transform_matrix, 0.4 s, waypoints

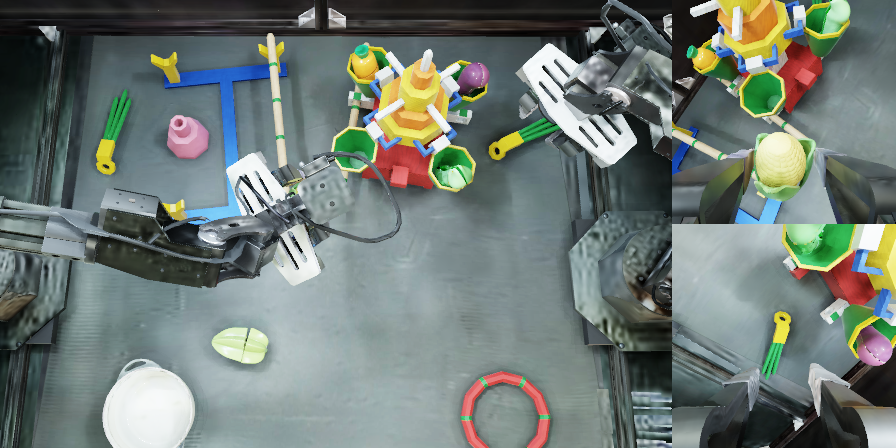R 176 -286 179, 23 3 -97, 73 66 19, 37. L 77 8 180, 51 -43 -75, -83 -48 -28, 44. Camera -151 -21 908, 26 0 -97, 0 -100 0
right matrix: -0.646 0.728 0.229 0.176 0.753 0.658 0.028 -0.286 -0.130 0.191 -0.973 0.179; gripper: 0.037
left matrix: 0.240 -0.828 0.507 0.077 -0.761 -0.484 -0.432 0.008 0.603 -0.282 -0.746 0.180; gripper: 0.044

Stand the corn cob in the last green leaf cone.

right matrix: -0.449 0.885 -0.121 0.221 0.856 0.465 0.227 -0.305 0.257 -0.002 -0.966 0.072; gripper: 0.036
left matrix: 0.319 -0.682 0.659 0.115 -0.401 -0.727 -0.558 -0.021 0.859 -0.086 -0.505 0.208; gripper: 0.000
